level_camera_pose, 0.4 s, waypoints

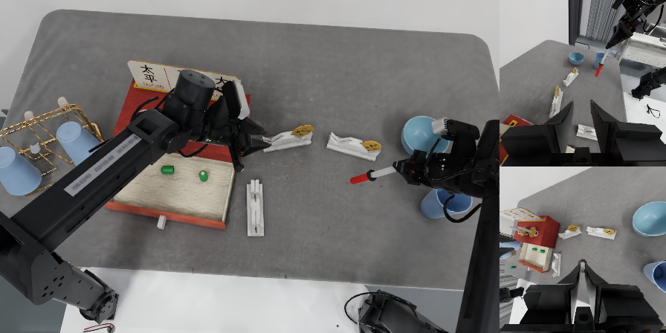R 310 635 266, -38 80 47, 91 41 4, 9. L 41 636 324, 85 52 11, 22 -15 -96, 28. Camera 876, 2 92 38, 100 -2 0
R577659316462580547591541504009 L510659331585552511522485404028

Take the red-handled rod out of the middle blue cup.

R562661321447577536583556502000 L518662330586550505515485402030
